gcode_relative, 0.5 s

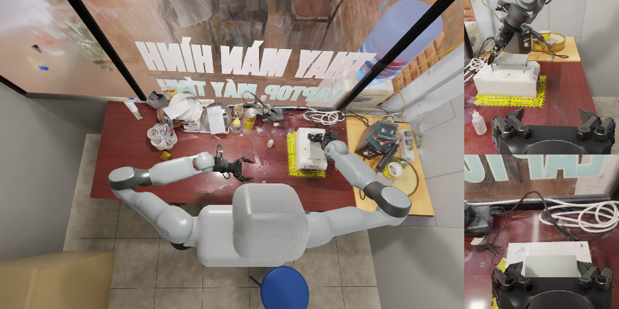R 546 -491 150, 60 -2 -80, -5 -100 -2, 88. L 294 -83 261, 0 -88 -48, -100 0 0, 89. Camera 31 47 1413, 29 -2 -96, -1 -100 1

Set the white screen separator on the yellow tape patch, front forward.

T1 G91 G1 X-62.3 Y1.4 Z90.5 A-0.1 B0.3 C0.0 S89.4
T2 G91 G1 X0.0 Y0.0 Z0.0 A0.0 B0.0 C0.0 S89.4
